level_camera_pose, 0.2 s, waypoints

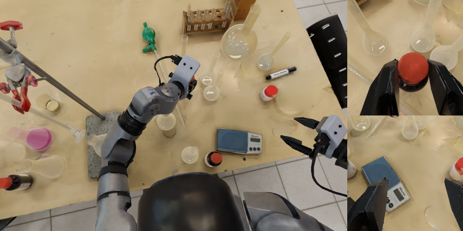R 316 528 113, -62 56 55, 67 1 75, 60. L 50 566 280, 42 64 65, 83 2 -55, 30. Camera 691, 0 96 27, 100 0 0
R579632278438556555567501575060 L512641320542564565583502445030

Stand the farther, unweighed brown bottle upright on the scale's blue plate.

R579632278438556555567501574060 L515637312550563559576500435000
